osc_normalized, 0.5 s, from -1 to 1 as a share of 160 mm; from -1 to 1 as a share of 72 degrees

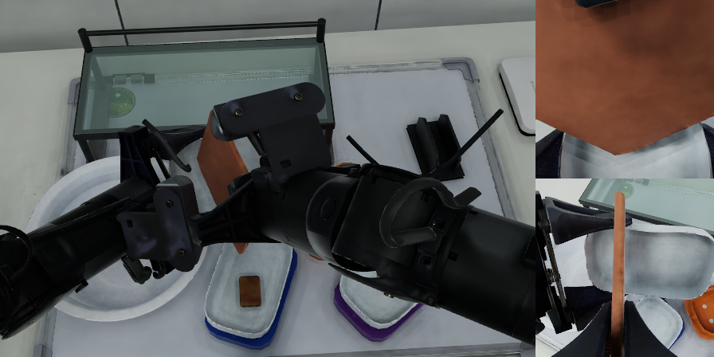R 281 19 252, 56 39 -73, 40 -90 -18, 6. L 340 64 192, 67 -62 -40, -58 -12 -80, 77. Camera 2 7 729, 52 -2 -85, -5 -100 -1

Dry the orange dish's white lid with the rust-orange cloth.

[0.025, -0.184, -0.001, -0.041, -0.005, -0.055, 1.00, 0.003, 0.001, -0.002, 0.000, 0.000, 0.000, -0.32]
